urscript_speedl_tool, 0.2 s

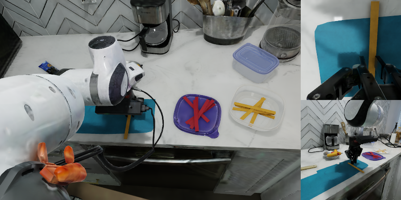R -162 671 419, 0 100 -2, -100 1 9, 21. Camera 702, -10 81 57, 99 12 0

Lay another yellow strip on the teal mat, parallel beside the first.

speedl(in_tool([0.000, -0.352, -0.076, 0.01, -0.03, -0.59]), a=5)
rq_move(194)
